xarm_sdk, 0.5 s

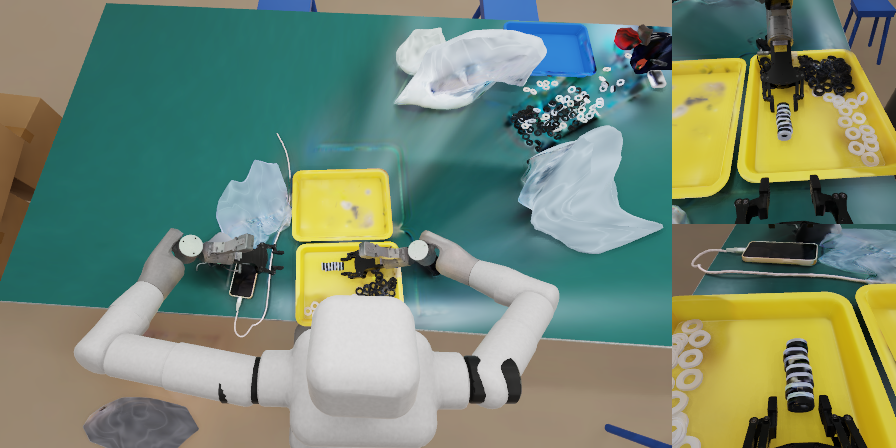R 329 22 18, -2 87 -49, 100 3 0, 40. L 324 226 114, 2 -87 -50, -100 -3 0, 39. Camera 16 45 1226, 36 1 -93, 0 -100 -1
right.set_servo_cartesian([328.7, 21.6, 18.0, 180.0, -60.6, 91.6])
right.set_gripper_position(480)
left.set_servo_cartesian([324.5, 226.3, 114.3, -179.9, -60.2, -88.7])
left.set_gripper_position(477)

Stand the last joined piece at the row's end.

right.set_servo_cartesian([329.4, -9.0, 66.8, 179.9, -60.6, 91.5])
left.set_gripper_position(484)
